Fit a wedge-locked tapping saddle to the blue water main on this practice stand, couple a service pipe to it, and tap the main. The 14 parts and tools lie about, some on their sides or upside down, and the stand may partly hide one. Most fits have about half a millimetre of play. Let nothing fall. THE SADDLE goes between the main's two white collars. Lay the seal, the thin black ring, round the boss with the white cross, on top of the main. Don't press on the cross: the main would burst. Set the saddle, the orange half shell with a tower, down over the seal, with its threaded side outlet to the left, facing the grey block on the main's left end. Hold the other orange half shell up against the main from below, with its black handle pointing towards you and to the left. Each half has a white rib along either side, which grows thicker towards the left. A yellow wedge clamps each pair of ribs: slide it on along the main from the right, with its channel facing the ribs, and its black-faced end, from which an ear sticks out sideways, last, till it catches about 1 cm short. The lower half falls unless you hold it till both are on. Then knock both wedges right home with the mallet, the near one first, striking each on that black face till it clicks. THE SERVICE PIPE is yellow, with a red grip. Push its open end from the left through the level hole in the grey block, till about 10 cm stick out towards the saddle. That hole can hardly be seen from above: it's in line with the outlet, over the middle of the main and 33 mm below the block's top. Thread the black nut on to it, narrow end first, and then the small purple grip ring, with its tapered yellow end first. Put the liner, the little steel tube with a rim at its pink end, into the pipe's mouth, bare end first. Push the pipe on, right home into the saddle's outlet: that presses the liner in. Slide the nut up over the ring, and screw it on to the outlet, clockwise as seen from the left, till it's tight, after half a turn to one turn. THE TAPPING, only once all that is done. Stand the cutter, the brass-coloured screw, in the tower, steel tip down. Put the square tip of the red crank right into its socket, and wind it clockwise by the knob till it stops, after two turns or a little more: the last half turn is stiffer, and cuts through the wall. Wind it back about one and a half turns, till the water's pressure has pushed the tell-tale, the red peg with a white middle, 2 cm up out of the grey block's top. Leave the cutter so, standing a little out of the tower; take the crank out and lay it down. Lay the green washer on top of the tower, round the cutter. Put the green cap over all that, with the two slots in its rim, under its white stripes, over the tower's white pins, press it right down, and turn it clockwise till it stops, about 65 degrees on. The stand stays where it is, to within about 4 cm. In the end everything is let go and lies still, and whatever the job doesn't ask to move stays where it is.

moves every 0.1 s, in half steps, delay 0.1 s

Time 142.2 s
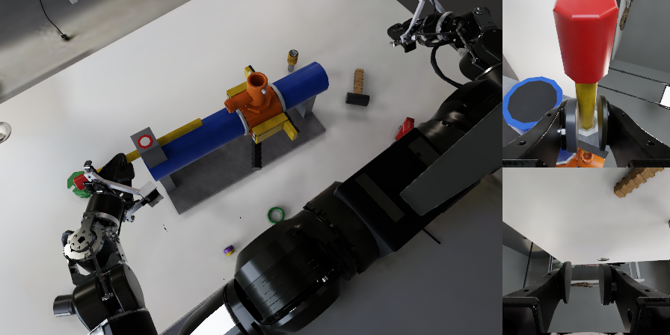C569 R593678414466564569410500456035e621638328 L438659317502533594482407533017e464638223

L503504502
L503504502
hold
hold
hold
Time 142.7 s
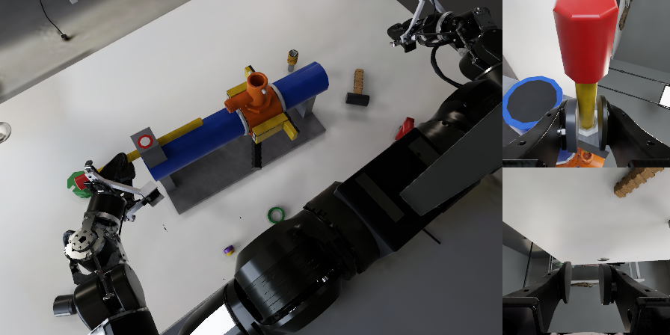C569 R593678414466564569410500456035e621638328 L438659317502532595482407532017e464638223

hold
hold
L500500500500500500514
L498500499500500500514
L498500499500500500511
